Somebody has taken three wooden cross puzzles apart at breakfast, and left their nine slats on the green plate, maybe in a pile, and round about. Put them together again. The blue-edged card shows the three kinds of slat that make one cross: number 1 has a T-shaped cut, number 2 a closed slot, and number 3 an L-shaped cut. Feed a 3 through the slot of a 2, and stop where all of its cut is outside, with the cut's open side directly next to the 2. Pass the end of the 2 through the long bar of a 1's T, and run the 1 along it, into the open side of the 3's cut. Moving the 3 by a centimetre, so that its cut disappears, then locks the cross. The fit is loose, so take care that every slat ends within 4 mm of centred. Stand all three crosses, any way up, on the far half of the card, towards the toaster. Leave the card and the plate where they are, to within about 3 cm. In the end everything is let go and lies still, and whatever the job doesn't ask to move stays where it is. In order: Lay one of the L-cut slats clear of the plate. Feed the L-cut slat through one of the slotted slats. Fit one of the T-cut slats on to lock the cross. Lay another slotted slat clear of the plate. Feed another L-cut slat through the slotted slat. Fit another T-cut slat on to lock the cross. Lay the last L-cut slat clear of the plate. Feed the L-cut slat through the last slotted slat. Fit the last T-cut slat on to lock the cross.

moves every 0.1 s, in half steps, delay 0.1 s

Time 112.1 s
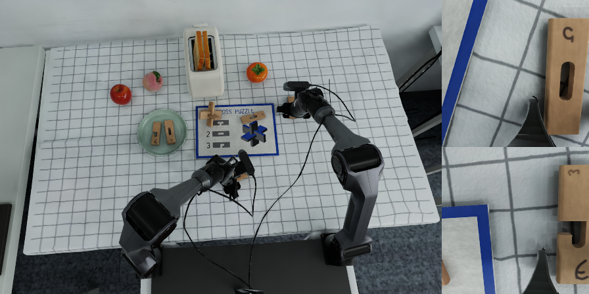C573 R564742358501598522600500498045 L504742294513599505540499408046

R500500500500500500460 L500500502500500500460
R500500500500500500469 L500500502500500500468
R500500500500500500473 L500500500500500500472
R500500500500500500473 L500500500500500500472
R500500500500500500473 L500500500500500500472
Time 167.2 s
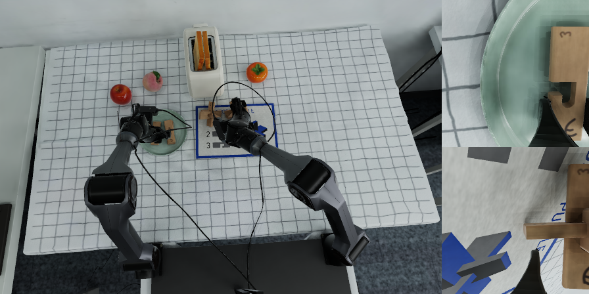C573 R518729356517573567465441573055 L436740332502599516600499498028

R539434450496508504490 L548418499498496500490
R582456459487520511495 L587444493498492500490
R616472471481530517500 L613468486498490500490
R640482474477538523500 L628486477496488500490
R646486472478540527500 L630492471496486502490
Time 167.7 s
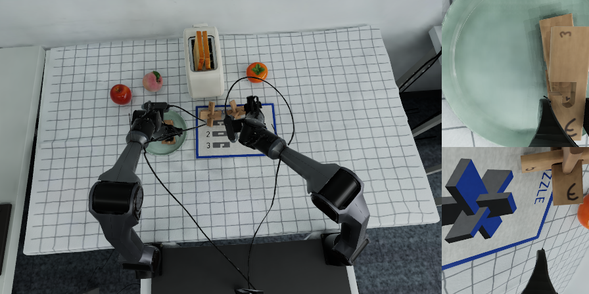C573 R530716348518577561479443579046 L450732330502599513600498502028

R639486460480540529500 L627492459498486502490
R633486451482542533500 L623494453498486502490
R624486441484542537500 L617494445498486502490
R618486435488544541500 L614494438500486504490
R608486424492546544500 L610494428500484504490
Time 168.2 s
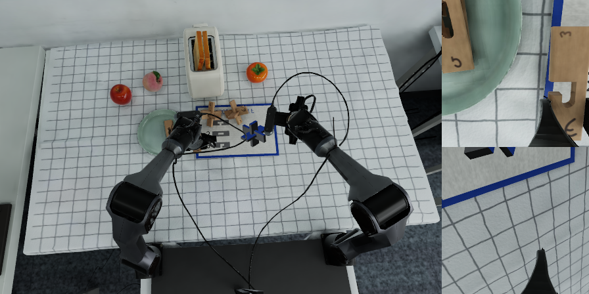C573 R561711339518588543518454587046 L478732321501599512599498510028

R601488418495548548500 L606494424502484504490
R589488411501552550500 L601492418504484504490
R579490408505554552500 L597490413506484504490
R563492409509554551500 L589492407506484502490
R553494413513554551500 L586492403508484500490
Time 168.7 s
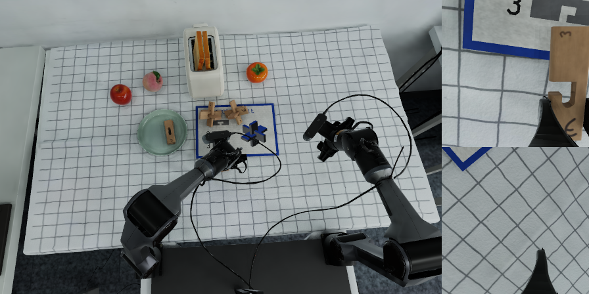C573 R582707320502593537562469572046 L501733304497599512598500519028

R539496420519554549500 L560510425508488500490
R532498426523556547500 L539526450506490500490
R524500437530558544500 L517536479504496502490
R521502445532558540500 L506538498
R521506455536558538500 L502532504
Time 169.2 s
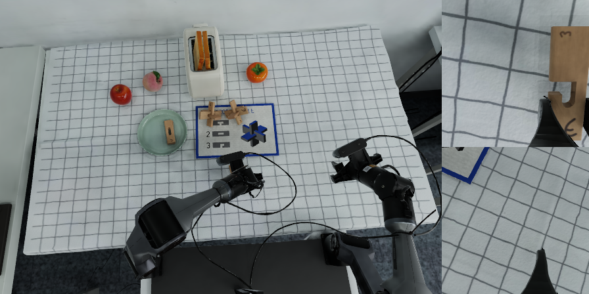C573 R589706302490585551592488538046 L511737291496599514597501526028

R520508459536558536500 L502526504
R515506479527540524500 L502514504
R508502494513522511500 L502506504
R506500502506508502500 L502500504
R508502502 L502500504
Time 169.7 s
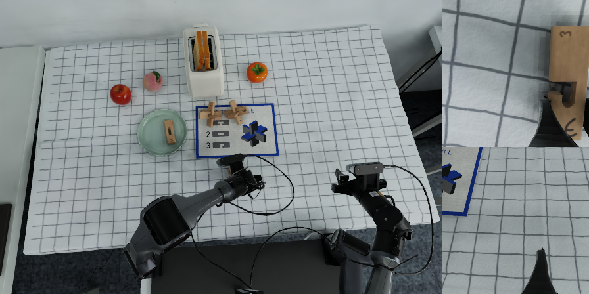C573 R591706295493572569600501510046 L511741291495599515597501526028

R506504502
R506506502
R504504502
R504502502
hold
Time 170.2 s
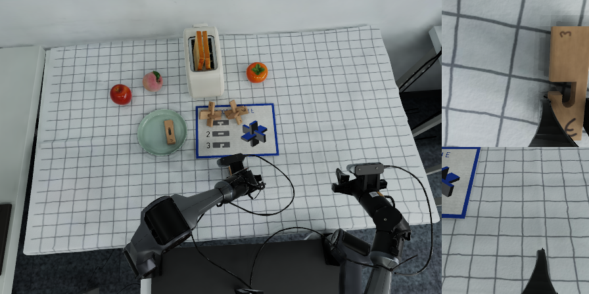C573 R592706296494572569600501508046 L510742291495599515597501525028

hold
hold
hold
hold
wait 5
L500500500500498500518
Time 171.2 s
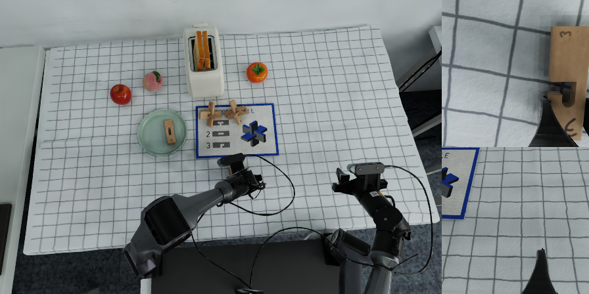C573 R592706296494572569600501508046 L511742291495599516597501525028

L500500500500500500518
L500500500500500500515
hold
hold
hold
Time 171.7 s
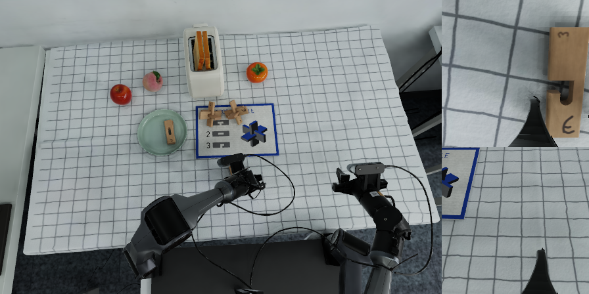C573 R592706296494572569600501508046 L511741291495599516597501526044

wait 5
R461508512479492513500
R422514526460482526500
R392518536446482525500 L500462500
R378518537443484517500 L498424500
R368526529448486503500 L474418533
R369530521454490493500 L448428561496500500500
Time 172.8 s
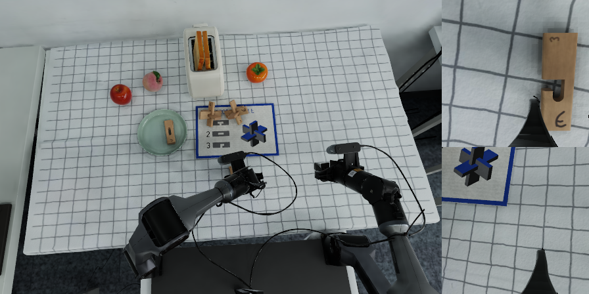C573 R573710301476587543597519517046 L511736292495598517597501525044

R367532508465492486500 L419458586494500500500
R368532502473494482500 L402478597494500500500
R368532490483494481500 L394486594
R369534483489494481500 L393486590494502498500
R371534471497496482500 L387488584
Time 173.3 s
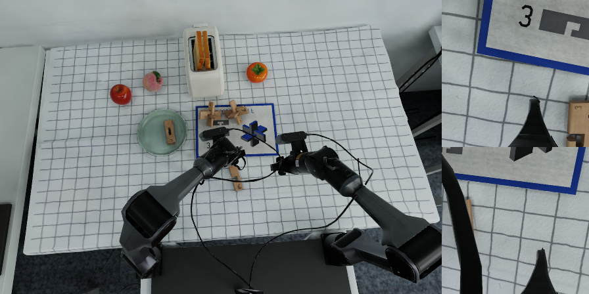C573 R545719302482597519597514520046 L495730310494599514597502524044

R374534463501496482500 L383488577
R378532453507496484500 L378492567
R381532447509496486500 L376494561498502498500
R408534455511498491500 L371494553
R436538464508498492500 L369494547
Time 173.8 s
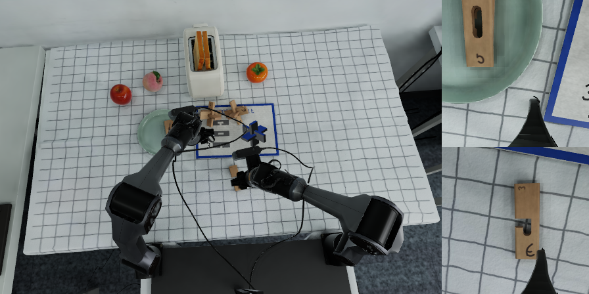C573 R518729293491598518597504525046 L470728326495599513597502523044

R467522484506500496500 L392506534500502498500
R484506497506500498500 L417518523
R488492505506500502500 L453518511
R490488507506498502500 L482512505
R490488505506498502500 L496506500
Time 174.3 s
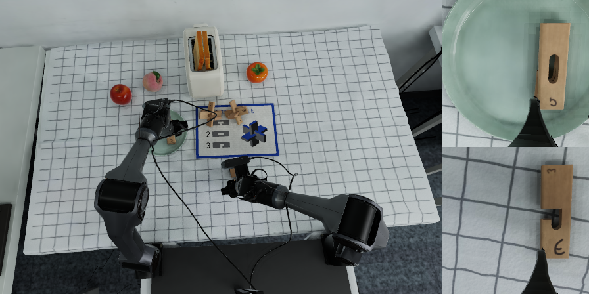C573 R514734289496598520597499524046 L451729332495599513598502522044

R492490506 L500504498
R494492504 L500504498
R496494502 L500504498
R496494502 L500504498
R498496502 L498502498
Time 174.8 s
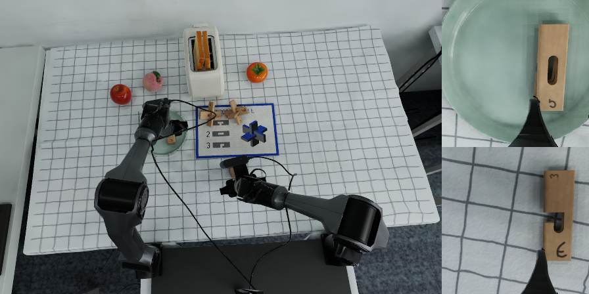C573 R513733290495597522597499525046 L451729332496599513598501521044

hold
hold
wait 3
R498514498 L500514500
R496524496 L500526500502500500500
R496534494 L500534502
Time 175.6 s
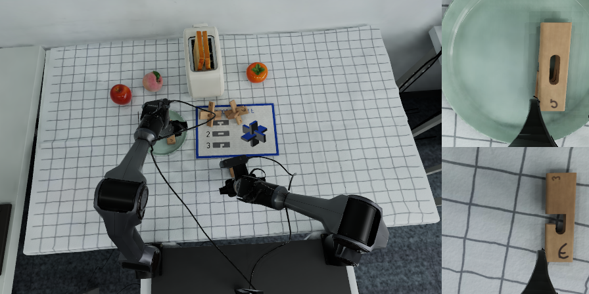C573 R512733290494597523597500525046 L451730332497599513598500522044

R500540492496500496500 L500532502504498500500
R504534492496500496500 L500522502
R506528494 L500516502
R506528494 L500516502
R508530494 L500518500
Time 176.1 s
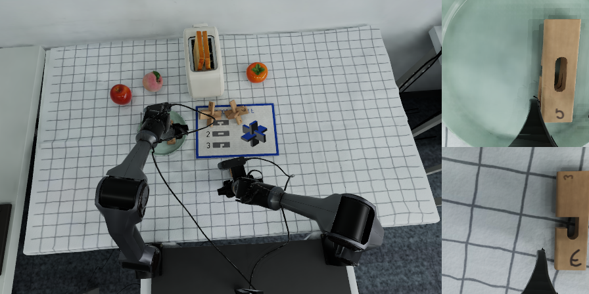C573 R511736290493597523597501525046 L451735332497599515598500522044

R508532494 L498520500
R508532494 L500520500
R508526494 L500514500
R508520494 L500508500
R510516495
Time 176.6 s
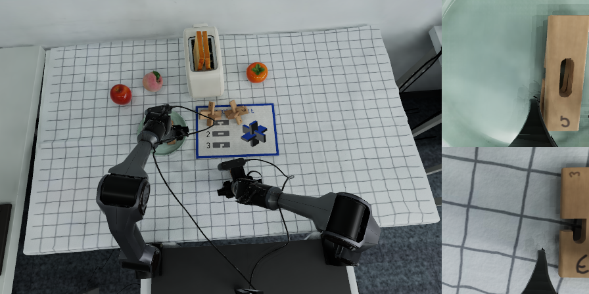C573 R511740290493597523597501525046 L451739332497599515598499522044

R510514495
R510516495
R508514494
R508512494
R504508496
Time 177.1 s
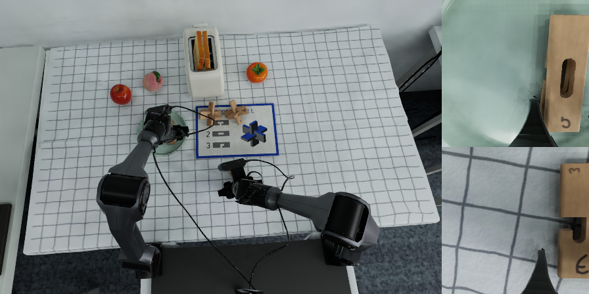C573 R511741289494597522597501525046 L451739332497599515597499523044

R502504498
hold
hold
hold
R500500500500500500460 L500500500500500500460
R500500500500500500460 L500500500500500500460
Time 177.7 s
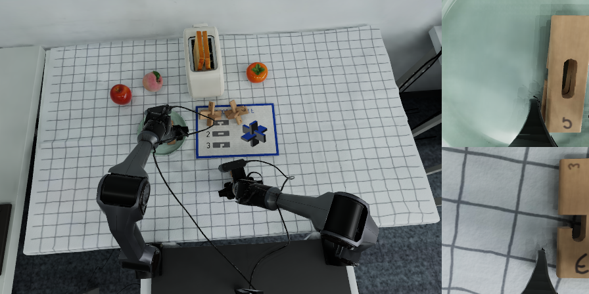C573 R512742289494597522597500525039 L451739332497599515597500523037

R500500500500500500469 L500500500500500500469
R500500500500500500473 L500500500500500500472
R500500500500500500473 L500500500500500500472
R500500500500500500473 L500500500500500500472
R500468500 L500468500
R500436500 L500438502
R504408508498486502490 L493414512510512505490
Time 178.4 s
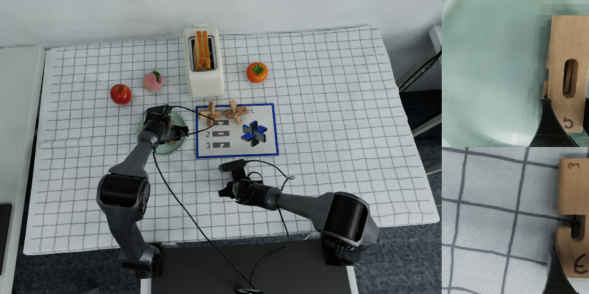C573 R512741289495597522597500525028 L451738332497599514597500523028

R509388515498472502490 L487398523519522511490
R519392523500450506490 L482406537533538520490
R526400530502436506490 L479416545541550526490
R528408532505428510490 L483422547544556531490
R526410530509426513490 L489426545544558533490
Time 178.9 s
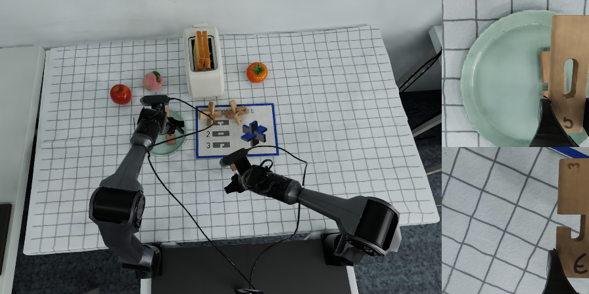C573 R515723293487597518586502551028 L447723337491595531600508505028

R524406527515426515490 L498424540544558535490
R527406524521426515490 L504422538544558537490
R525406521527426516490 L512418533542558536490
R525406519533428516490 L518416529542560536490
R525406515537432514490 L525414521542560538490
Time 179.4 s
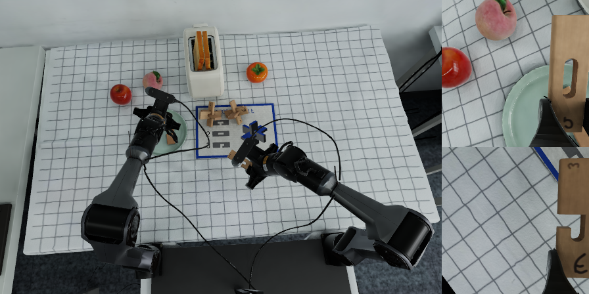C573 R521706299469593518549499587028 L446710345489580560590533472028

R525406513541434514490 L531414516542558538490
R526408509545436513490 L537414510542556538490
R526408507549438511490 L542414504542556540490
R524408503552442509490 L548414497544556541490
R526410501556444507490 L553416489544556541490
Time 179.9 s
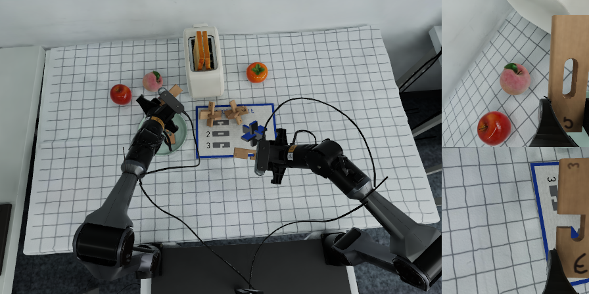C573 R526690303452583527507473596028 L451696348499559581562563454028

R524410497558448505490 L559418481544556541490
R524410495560450505490 L564422474542556540490
R516436493540466504490 L568426464544556541490
R508462492522482503490 L571430456544556541490
R500482492506494504490 L573434448544554541490
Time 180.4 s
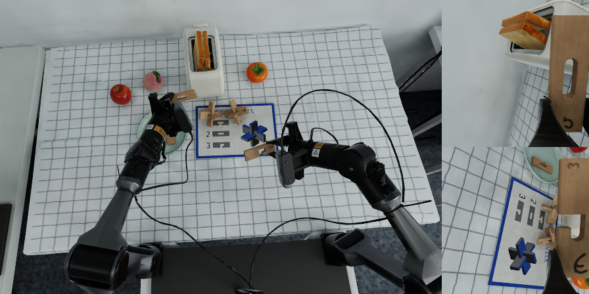C573 R531676304440571536479442578028 L462683344520538590524588458028

R500486492 L576436440544554539490
R500488492 L576444432546554539490
R500488494 L574448424546554537490
R500490494 L575456416546554537490
R500494496 L573460408546554535490
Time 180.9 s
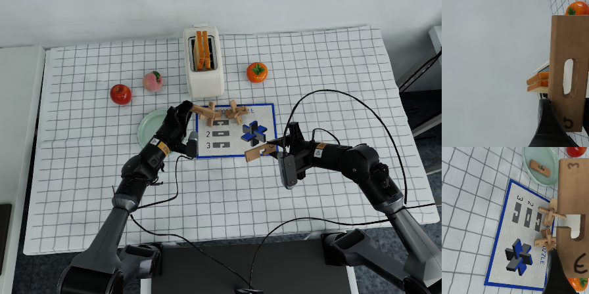C573 R531674304438569537478440577028 L476673332546521586486598483028

R500496498 L572466400548554535490
L570472394548554533490
L567480386548556533490
L565484381548556531490
L561490383547554527490
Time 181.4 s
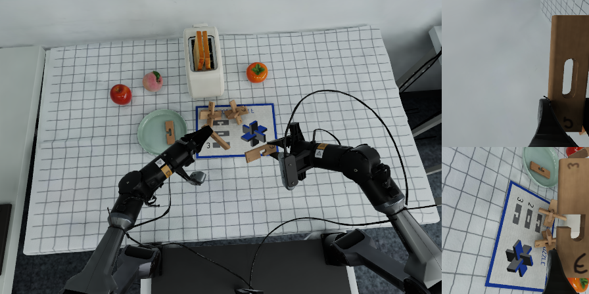C573 R531674303438569536479440577028 L490669312573512568465591522028

L559492387543550524490
L558488423531536516490
L559482457522522509490
L537482484512510503490
L516482503508500500490
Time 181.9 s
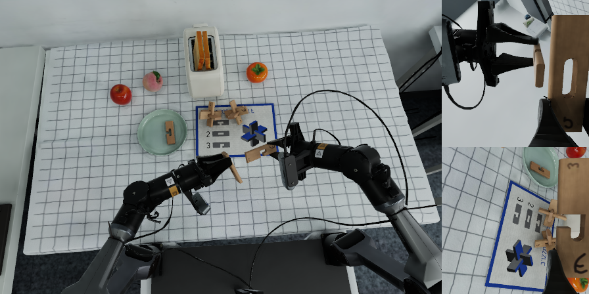C573 R531674303438569536479440577028 L503668294589511545464578551028

L503484510504496498490
L499484512504496498490
L499484512502496496490
L499484512502496496490
L499488510
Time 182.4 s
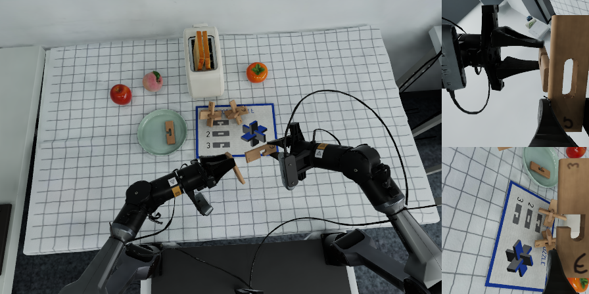C573 R531674303438569536479440577028 L504667294589510545464577553028

L500494506
hold
hold
hold
hold
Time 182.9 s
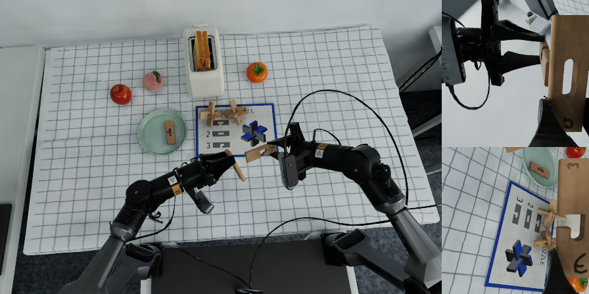C573 R531674303438569536479440577028 L504666295588509546464577553028

R484500493500496500490
R469500486500494502490
R465500484
R469502488
R478504499
R486508505
R487510509
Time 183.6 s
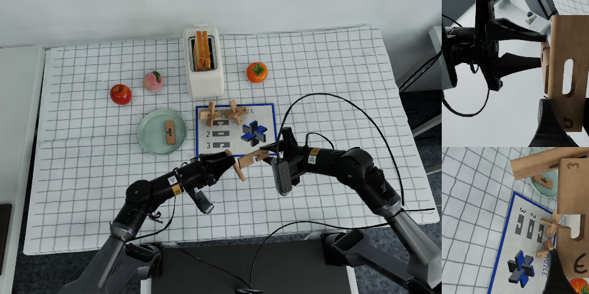C573 R526673300436569534477440577028 L504666296588509546464577553028

R488512507
R488514507
R488516507
R486520505
R486522505
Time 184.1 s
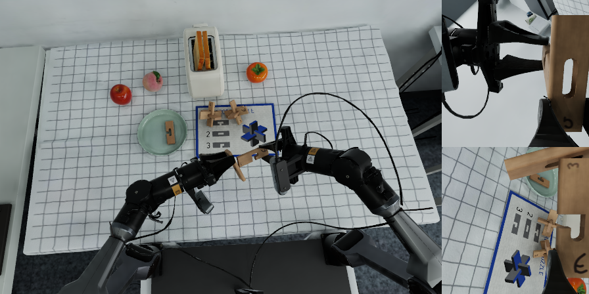C573 R525673301436568536478439576028 L504666296588509547464577553028

R490520497498502496490
R494516492500502492490
R495516490498500494490
R497512486500500492490
R499506484502500492490
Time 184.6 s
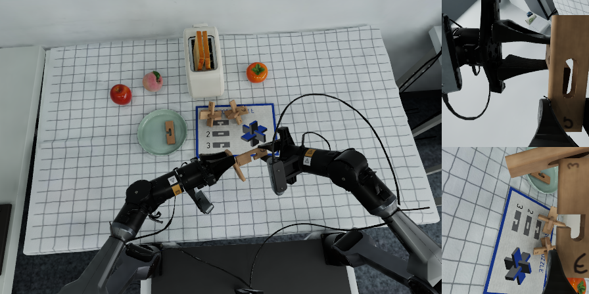C573 R525674301438569538477439576028 L504666296588509546464577553028

R499506484502500494490
R502504492
R502504496
R500504496
R500506496
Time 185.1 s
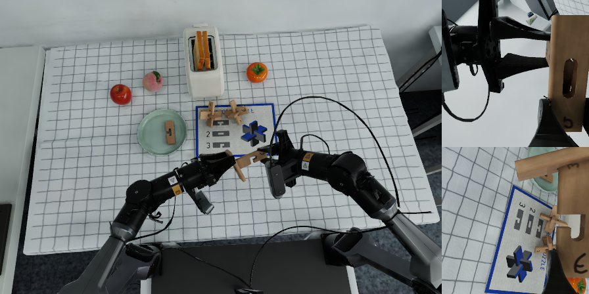C573 R524675299440570538476439575028 L504666295588509546465577553028

R500504496
R500504498
hold
hold
hold
